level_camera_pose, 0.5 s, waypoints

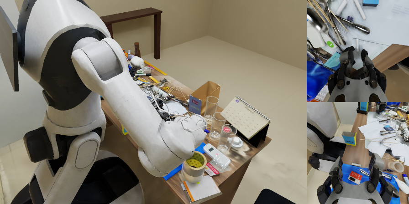R -13 671 703, -68 44 59, 66 0 75, 83. L -189 734 1085, 34 94 -4, -13 1 -99, 19. Camera 784, 0 61 79, 100 0 0
R497668426432544559566500575083 L453684521534594496487501401019

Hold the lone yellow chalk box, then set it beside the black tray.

R490668435414545523526499597072 L453684521534594496487501401017
